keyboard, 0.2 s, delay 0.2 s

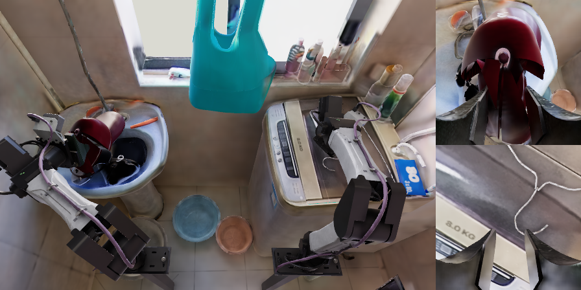R 397 725 498, 57 73 38, 54 2 -84, 36. L -409 636 433, 13 35 93, 99 -1 -14, 44. Camera 1664, 1 82 57, 100 -1 0

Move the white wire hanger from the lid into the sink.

R> d3 f6 e4 x1 L> x44
